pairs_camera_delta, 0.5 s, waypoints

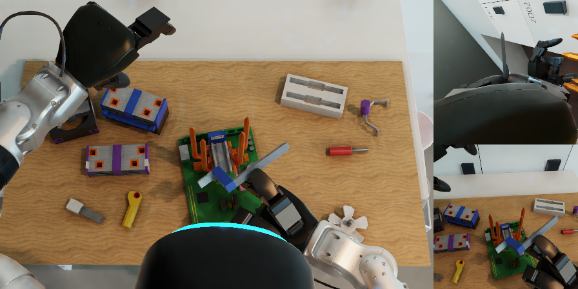R 43 37 704, -41 -73 -55, -46 -36 81, 2, tips -29 81 131, -26 90 124, -56 40 57. L -91 -117 736, 43 -3 90, 64 -69 -34, 79, tips 11 38 133, 9 130 136, 43 42 57. Camera 859, -1 -38 -92

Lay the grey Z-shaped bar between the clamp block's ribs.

R: position x=-6 y=-4 z=-1 rotation rx=-0.8 ry=-5.4 rz=+12.0 grip=-2 thumb thumb_x=+0 thumb_y=+0 thumb_z=+0 index index_x=+0 index_y=+0 index_z=+0 | L: position x=+0 y=+0 z=+0 rotation rx=+0.0 ry=+0.1 rz=-0.1 grip=+4 thumb thumb_x=+0 thumb_y=+0 thumb_z=+0 index index_x=+0 index_y=-1 index_z=+0
